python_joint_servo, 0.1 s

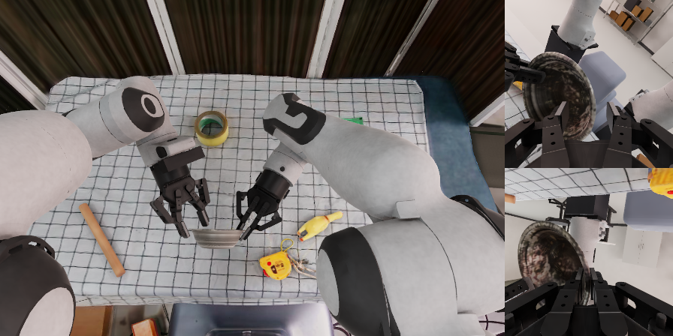R joints 10 42 1 -99 43 70 -27, 380 10 152, -85 50 -15, -48 -87 -14, 7. L joints -5 23 3 -112 -27 77 83, 381 117 195, -78 -40 -48, -61 64 46, 45. Camera 222 -25 866, 41 3 -91, 5 -100 -1
right.servo_j([0.176, 0.738, 0.012, -1.733, 0.755, 1.225, -0.472])
right.gripper.move(0.007)
left.servo_j([-0.090, 0.402, 0.059, -1.947, -0.474, 1.352, 1.453])
left.gripper.move(0.045)

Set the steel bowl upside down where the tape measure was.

right.gripper.move(0.000)
left.servo_j([-0.105, 0.344, 0.056, -2.027, -0.474, 1.412, 1.457])
